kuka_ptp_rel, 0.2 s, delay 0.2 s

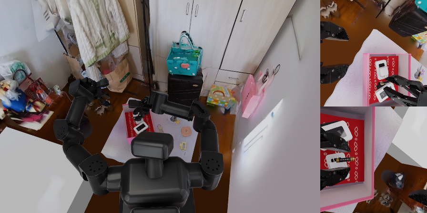R joints -80 -12 87 -79 -33 43 42, 495 136 104, 4 51 -86, 98 14 13, 11. L joints -71 45 -57 -61 3 22 -86, 587 316 170, 8 -42 -90, -98 -19 0, 25. Camera -184 -10 1304, 53 -2 -84, -3 -100 1

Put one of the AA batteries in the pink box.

R: PTP_REL {A1 1.65, A2 1.95, A3 0.27, A4 3.62, A5 0.83, A6 -1.91, A7 -0.56}
R: GRIP(0.0)
L: GRIP(26.3)
